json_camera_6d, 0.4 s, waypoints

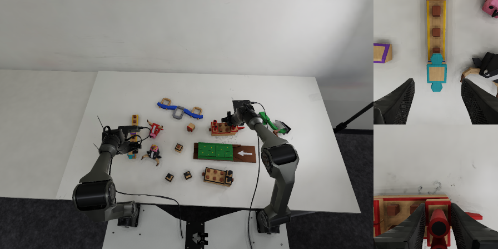R 243 -11 1073, -1 19 98, 100 -4 2, 31. L -276 126 974, 1 36 93, 100 -5 1, 60. Camera 996, -1 -48 -88
{"right": {"position": [0.243, -0.011, 1.073], "rotation": [-0.041, -0.981, 0.188, 0.999, -0.038, 0.022], "gripper": 0.031}, "left": {"position": [-0.276, 0.126, 0.974], "rotation": [-0.054, -0.932, 0.359, 0.999, -0.053, 0.014], "gripper": 0.060}}

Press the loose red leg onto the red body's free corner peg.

{"right": {"position": [0.243, -0.007, 1.078], "rotation": [-0.040, -0.979, 0.198, 0.999, -0.037, 0.016], "gripper": 0.000}, "left": {"position": [-0.276, 0.126, 0.974], "rotation": [-0.054, -0.932, 0.359, 0.999, -0.053, 0.014], "gripper": 0.059}}
